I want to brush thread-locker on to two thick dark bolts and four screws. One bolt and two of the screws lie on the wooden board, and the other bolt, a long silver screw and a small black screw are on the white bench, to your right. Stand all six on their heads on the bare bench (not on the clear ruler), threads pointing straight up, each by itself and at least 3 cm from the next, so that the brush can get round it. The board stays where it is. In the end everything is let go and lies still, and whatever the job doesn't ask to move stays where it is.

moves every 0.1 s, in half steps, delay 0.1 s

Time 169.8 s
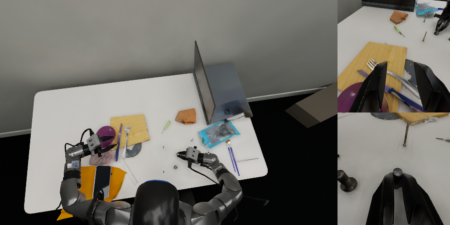C568 R513751295411541522524500597009e562703252 L441723306583538541544500410034e417692246

hold
R504502502
R504502502
R504502502499500499517
R504502502499500499517
R503492500503498500510
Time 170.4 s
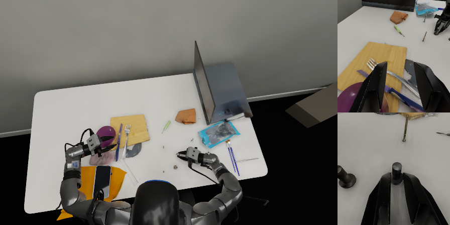C568 R514752295413544522526502597019e562702252 L441723306583538541544500410034e417692246

R501484501
R514476495504498504500
R526470493504498504500
R546452492510500499500
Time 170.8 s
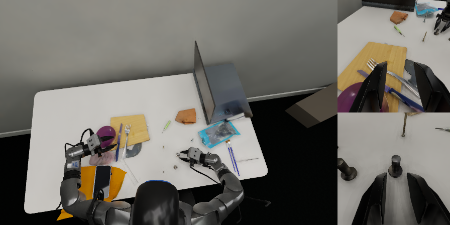C568 R518752294414546522526502597025e564700251 L441723306583538541544500410034e417692246

R554436492519502494500
R573432495521510481500
R579432499523514472500
R594458510508522464500
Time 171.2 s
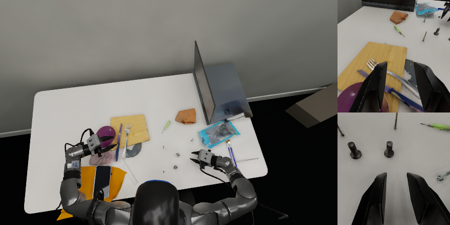C568 R535743292424556532532490594025e571689245 L441723306583538541544500410034e417692246

R602486519494530463500
R595516526481532469500
R585530529476532476500
R557536522480522486500e492526512
